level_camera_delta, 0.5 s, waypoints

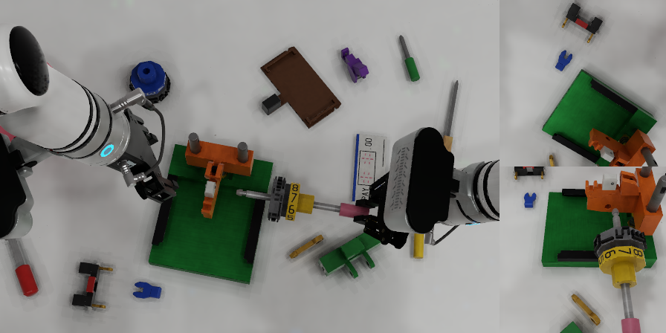R 135 943 242, -49 86 12, 17 -4 98, 15. L -96 819 262, 24 96 12, -42 -1 91, 51. Camera 1035, 0 95 30, 100 0 0

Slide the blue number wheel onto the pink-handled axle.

R478523497497503501485 L477500507502470471499
